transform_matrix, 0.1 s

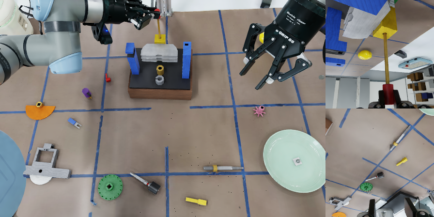R 455 -202 351, -35 42 -84, -80 -60 2, 43. L 736 20 277, 38 -78 -50, 90 44 0, 15. Camera 177 -28 802, 42 4 -91, -1 -100 -5
right matrix: 0.494 -0.797 -0.347 0.455 -0.675 -0.604 0.425 -0.202 -0.548 0.024 -0.836 0.351; gripper: 0.043
left matrix: -0.219 0.900 0.377 0.736 0.451 0.436 -0.779 0.020 -0.865 0.000 -0.502 0.277; gripper: 0.015

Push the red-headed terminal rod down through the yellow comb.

right matrix: 0.495 -0.797 -0.347 0.455 -0.675 -0.604 0.425 -0.202 -0.548 0.024 -0.836 0.351
left matrix: -0.221 0.900 0.376 0.735 0.452 0.437 -0.778 0.020 -0.864 -0.002 -0.503 0.259; gripper: 0.004
